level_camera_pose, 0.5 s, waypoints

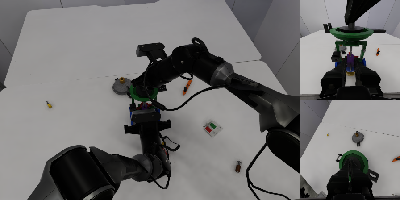R -22 493 434, -51 79 33, 80 29 53, 0. L -16 590 396, -14 27 95, 99 0 14, 18. Camera 688, 0 80 60, 100 0 0
R494623359449579533580529553000 L496647349486527595599500514018

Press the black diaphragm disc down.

R495624358450580532580529552000 L497647351487526596599502513000
